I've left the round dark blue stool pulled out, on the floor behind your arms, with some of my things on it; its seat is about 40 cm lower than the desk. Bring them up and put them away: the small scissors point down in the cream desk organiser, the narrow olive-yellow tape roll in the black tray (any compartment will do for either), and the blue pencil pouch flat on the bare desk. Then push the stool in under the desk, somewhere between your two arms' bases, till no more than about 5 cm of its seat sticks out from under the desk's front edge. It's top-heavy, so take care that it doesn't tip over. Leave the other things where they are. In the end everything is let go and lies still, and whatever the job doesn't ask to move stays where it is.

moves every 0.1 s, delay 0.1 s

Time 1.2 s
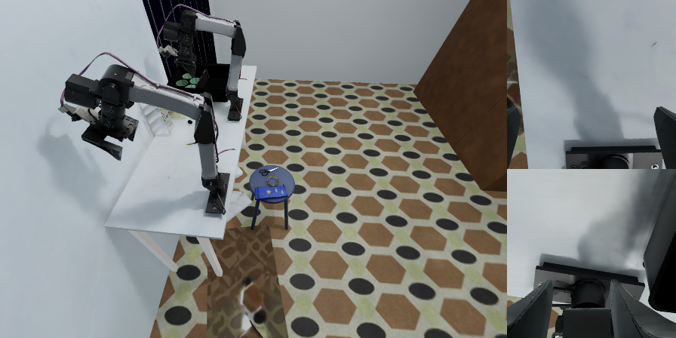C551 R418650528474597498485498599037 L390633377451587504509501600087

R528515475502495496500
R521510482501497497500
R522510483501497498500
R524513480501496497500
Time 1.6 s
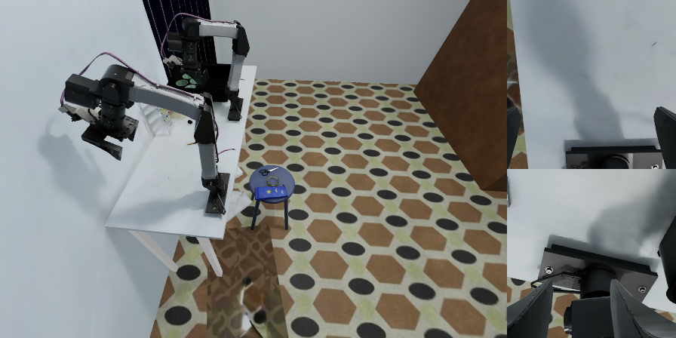C551 R425655520481598498476498597037 L390633377451587504509501600087

R528516476501494496500
R520511482501497498500
R520512482501497499500
R522514480501495499500
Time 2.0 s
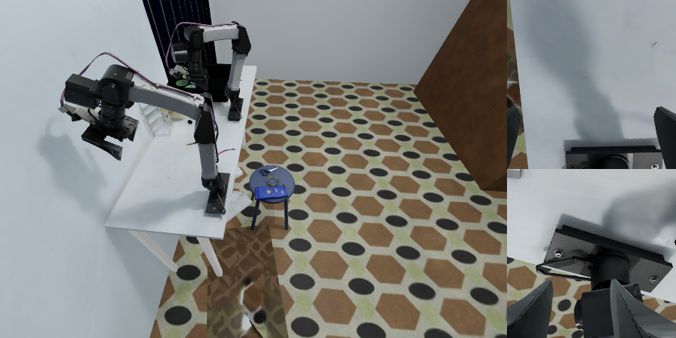C551 R434661513488599499468497595037 L390633377451587504509501600087

R527517477501494498500
R519512483500497499500
R520512484500497499500
R523514482499495498500
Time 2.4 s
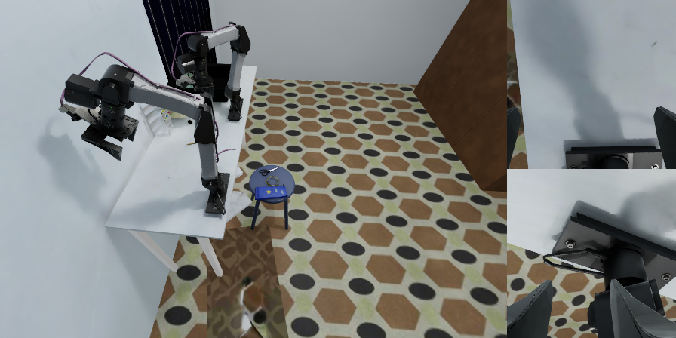C551 R442666507492600501459496591037 L390633377451587504509501600087

R529518478500493497500
R523513483499496498500
R524514483499496497500
R527517481500496497500
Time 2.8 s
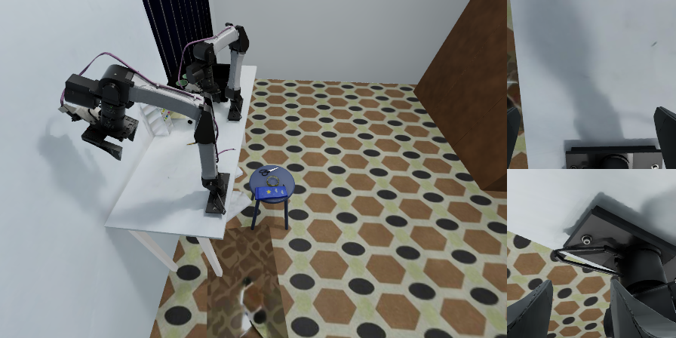C551 R450672501495600501451496587037 L390633377451587504509501600087

R533520479501494496500
R525515484501496496500
R525515485501496497500
R528517482500495497500
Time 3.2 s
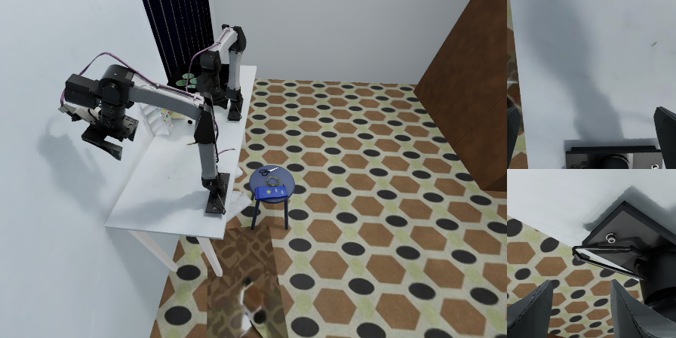C551 R459678496498600503443496582037 L390633377451587504509501600087

R534521481501493497500
R526516486501496497500
R527516488501496498500
R529518486500495498500
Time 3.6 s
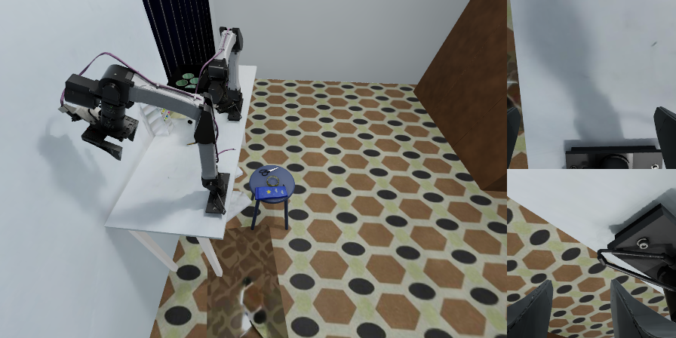C551 R468684491500600504435497576037 L390633377451587504509501600087

R535522484501493498500
R526517489501496498500
R526518490501496498500
R529520489500495499500
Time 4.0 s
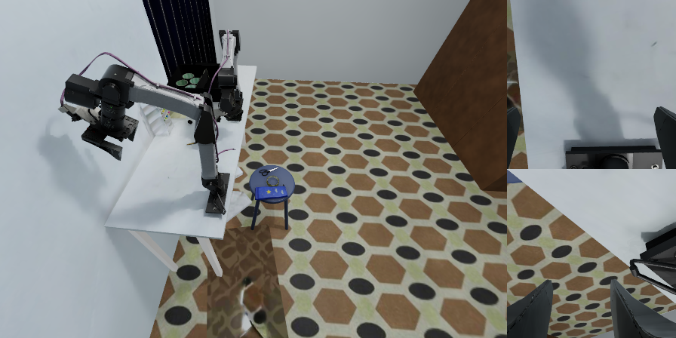C551 R477691487501600504429497570037 L390633377451587504509501600087

R534524488501493499500
R526518493502496499500
R525519493501496499500
R527523491500495500500
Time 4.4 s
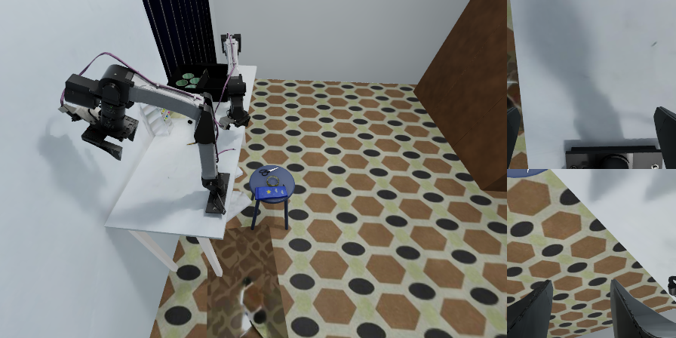C551 R486698483501600505423497564037 L390633377451587504509501600087

R532528491500493500500
R523522496501495500500
R521523496501495500500
R522527494500495501500
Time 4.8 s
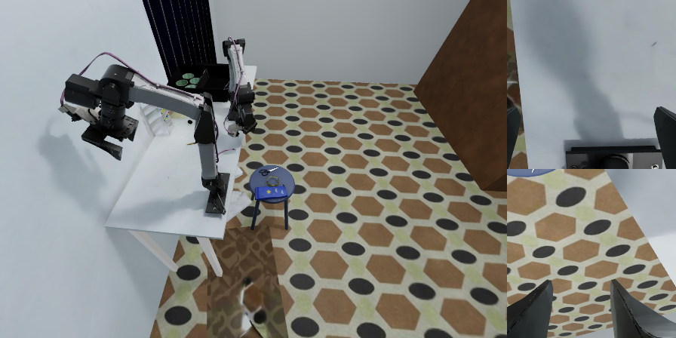C551 R495706480501600505418498558037 L390633377451587504509501600087

R527533493500493502500
R520525497500495502500
R516526496499495502500
R516529493498494503500
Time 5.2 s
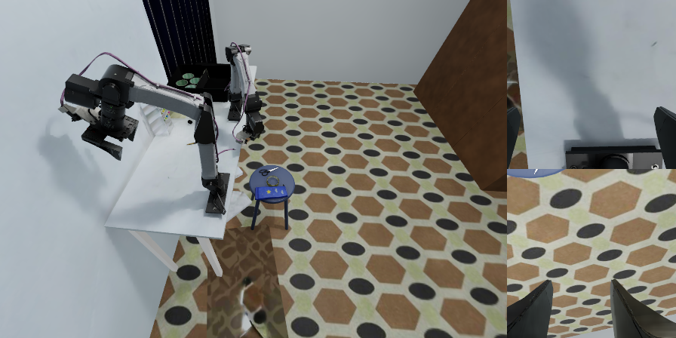C551 R502715478500600504414498551037 L390633377451587504509501600087

R518537494499493504500
R513529497499494504500
R512527493498495503500
R513530490496494503500
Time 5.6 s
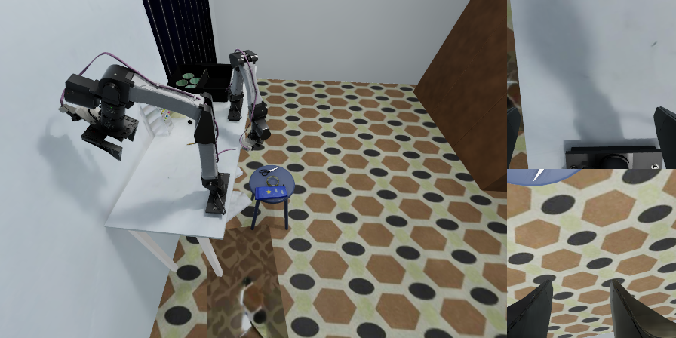C551 R507726478498600504411496545037 L390633377451587504509501600087

R515538490496493504500
R512528491496494503500
R512527488495494503500
R513530483494493502500
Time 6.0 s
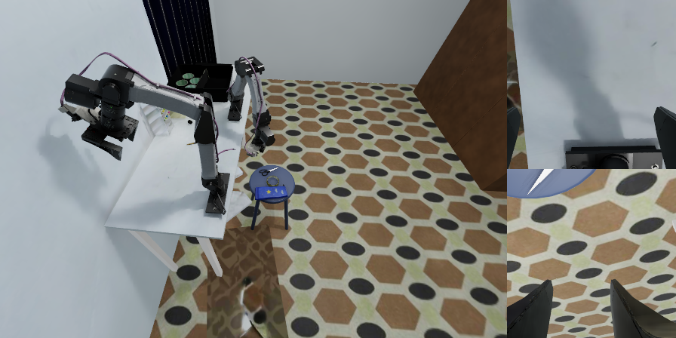C551 R510738478495600502408495540037 L390633377451587504509501600087

R515537485494491503500
R510528489496492503500
R510528489495492502500
R512532485493492501500
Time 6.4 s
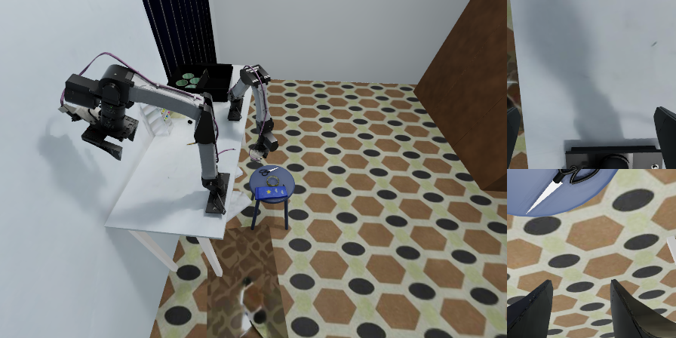C551 R513749477493600499406494534037 L390633377451587504509501600087

R513539486493491502500
R509530491495492503500
R508530490494492502500
R510532486492492501500
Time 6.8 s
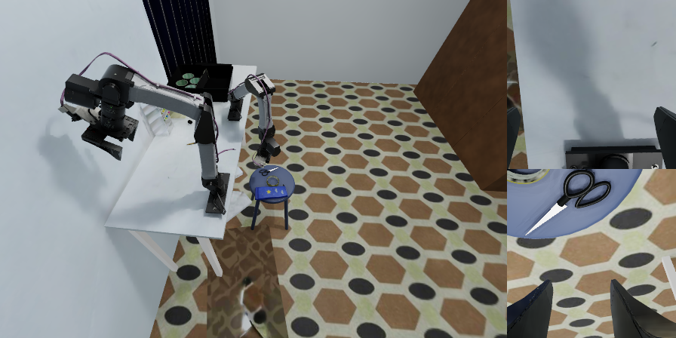C551 R516761476493600495404495527037 L390633377451587504509501600087

R510539487492491502500
R507531493495492503500
R506531493494492502500
R508534489492492500500
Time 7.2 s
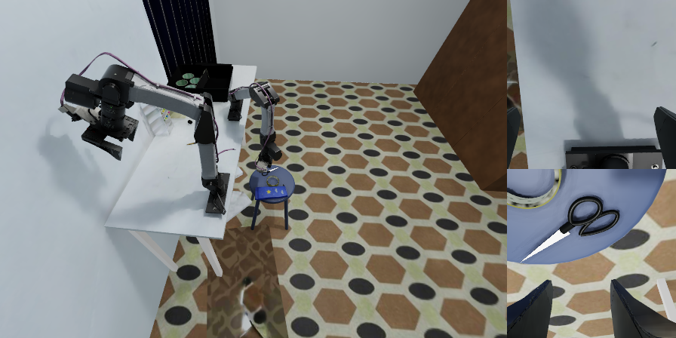C551 R518773475493599489402496521037 L390633377451587504509501600087

R508539489492491501500
R505532494495492502500
R505527494494493502500
R507523490493494501500
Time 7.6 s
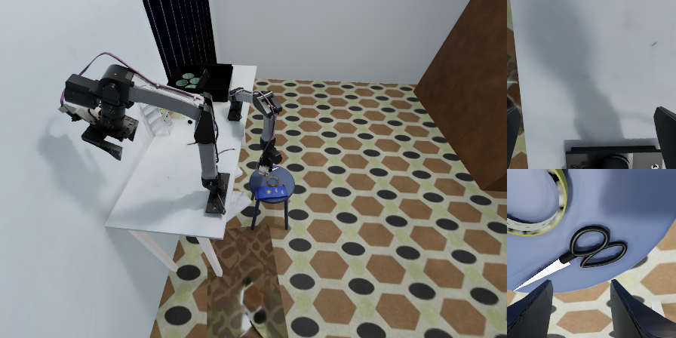C551 R519784474495599484401497515037 L390633377451587504509501600087

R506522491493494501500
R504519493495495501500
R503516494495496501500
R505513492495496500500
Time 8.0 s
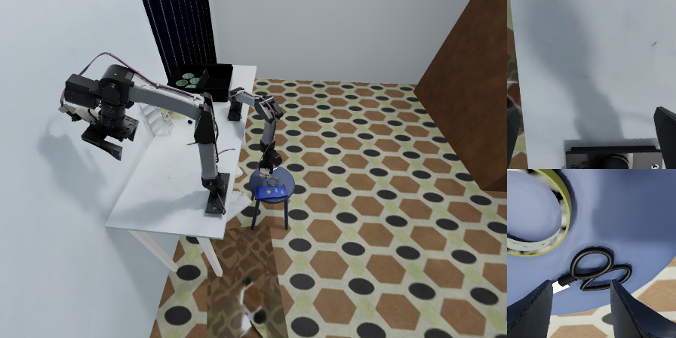C551 R519791474496598480401498511037 L390633377451587504509501600087

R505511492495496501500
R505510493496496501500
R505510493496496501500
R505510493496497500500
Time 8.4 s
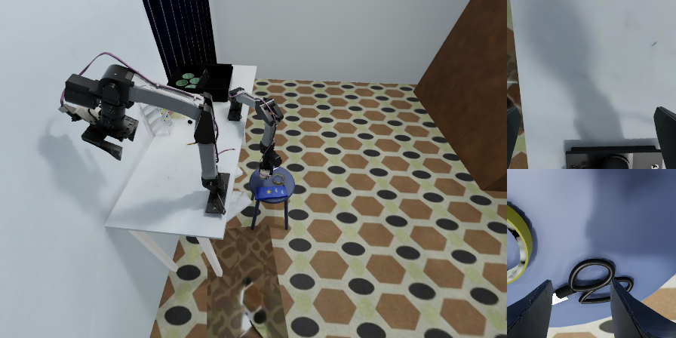C551 R519794474496597478400498509037 L390633377451587504509501600087

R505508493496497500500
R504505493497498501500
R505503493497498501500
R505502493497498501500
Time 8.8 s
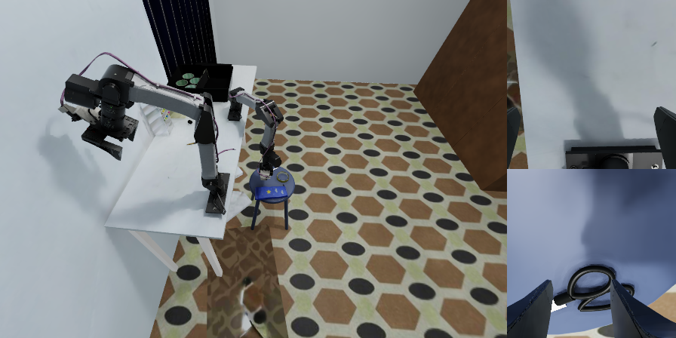C551 R520795473497597477400499508037 L390633377451587504509501600087

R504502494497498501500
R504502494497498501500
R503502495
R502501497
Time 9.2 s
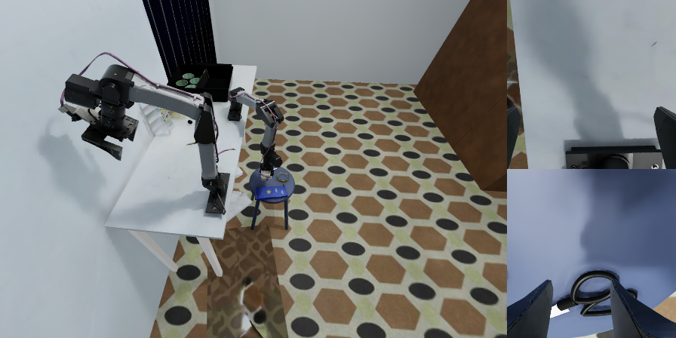C551 R520796472497597475400498507037 L390633377451587504509501600087

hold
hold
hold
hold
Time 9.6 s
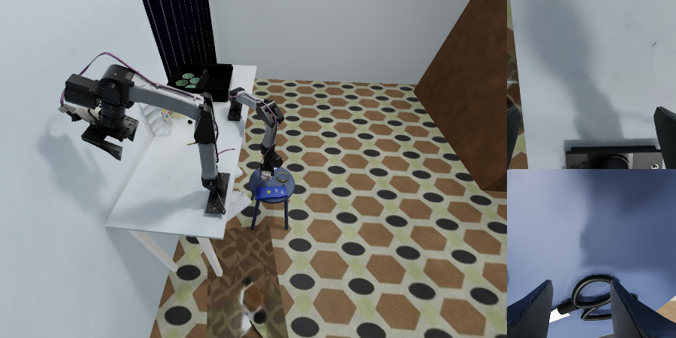C551 R520796472496597474400498506037 L390633377451587504509501600087

R515499504
R527499508
R527498509
R524498509500503499500
R518499508501505500500
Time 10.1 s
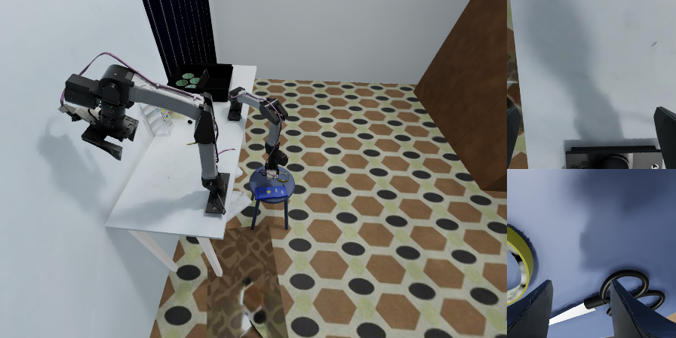C551 R529795474498596473400499502037 L390633377451587504509501600087

R518499507501505500500
R517499505500504499500
R513499504500504500500
R508500505501504500500
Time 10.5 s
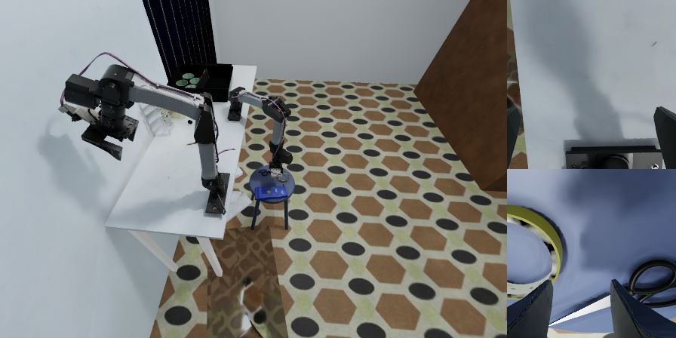C551 R536795476498596473400499503037 L390633377451587504509501600087

R507500504501504500500
R506500505501503501500
R506500504501503501500
R507500504
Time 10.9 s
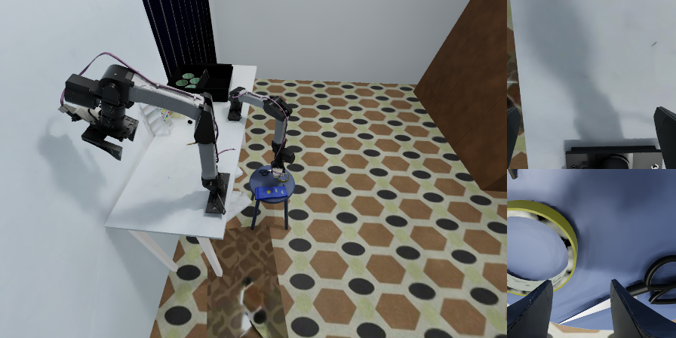C551 R539795477498596473400499504037 L390633377451587504509501600087

R504500503
R501501502
R498501502
R497501502
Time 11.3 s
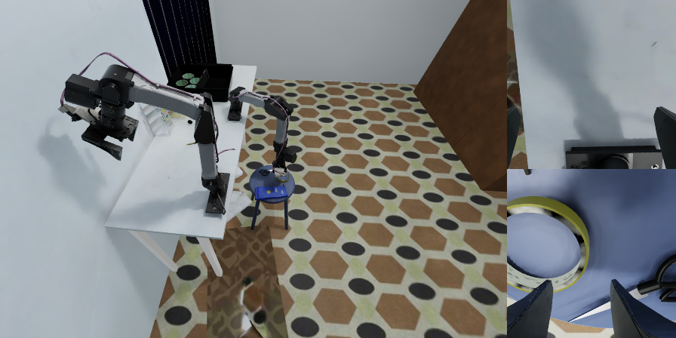C551 R540795477498596473400499504037 L390633377451587504509501600087

R497500502
R497500502
R498500501
hold
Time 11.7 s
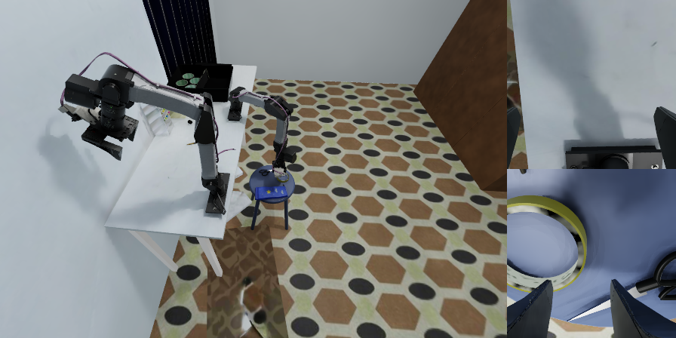C551 R540795478497596474400498506037 L390633377451587504509501600087

hold
hold
R500509501503500499500
R500519502507500499500
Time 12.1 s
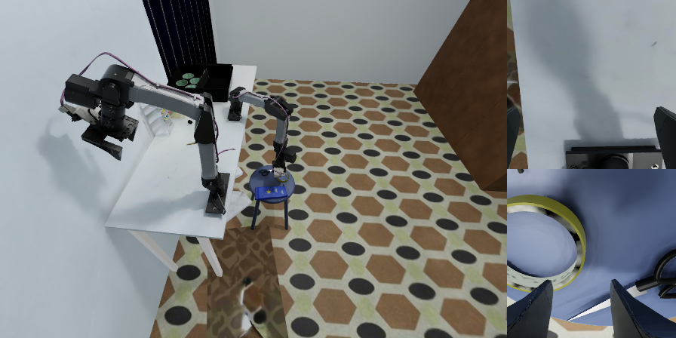C551 R540795477497596474400498507037 L390633377451587504509501600087

R500528504509500499500
R500532505510499498500
R500528502507500498500
R501522500505499497500
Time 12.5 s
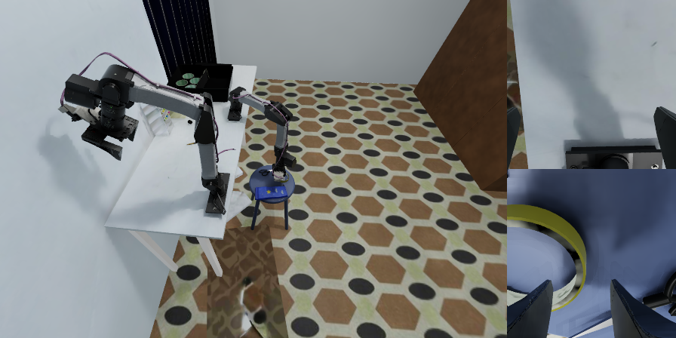C551 R540806479495598481400497507037 L390633377451587504509501600087

R501512500503499497500
R501504499502499498500
hold
R501499497
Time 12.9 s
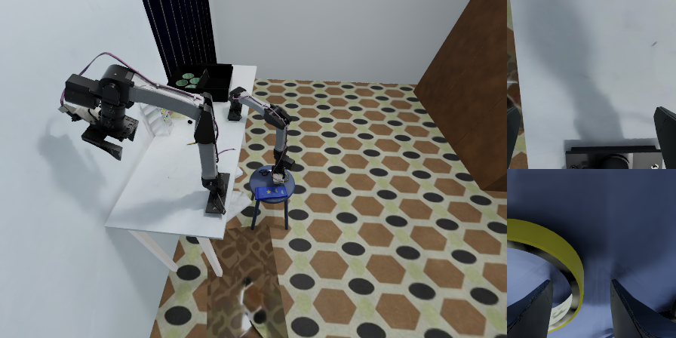C551 R540809480496598483400497507037 L390633377451587504509501600087

R501500498501499498464
R500500498501499498464
R499500499502499499483
hold
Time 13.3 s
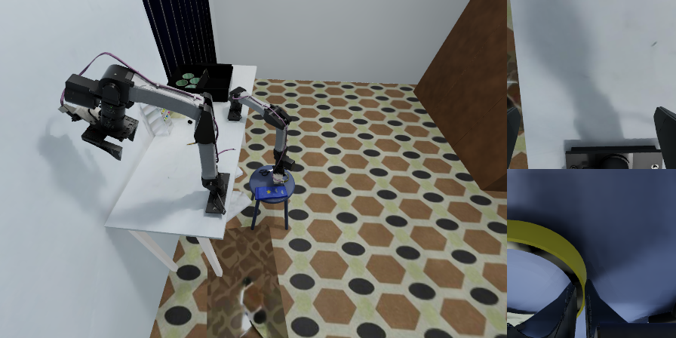C551 R540809479497599484400498507005 L390633377451587504509501600087

hold
hold
hold
hold
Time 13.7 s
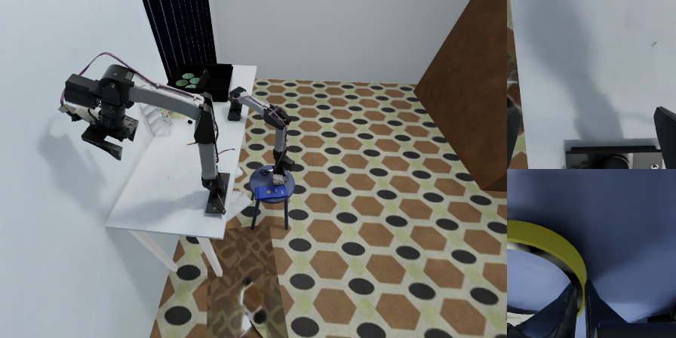C551 R540809479498599484400499506005 L390633377451587504509501600087

R500488500
R500477500
R500459500
R508442493
R517449486496500496497
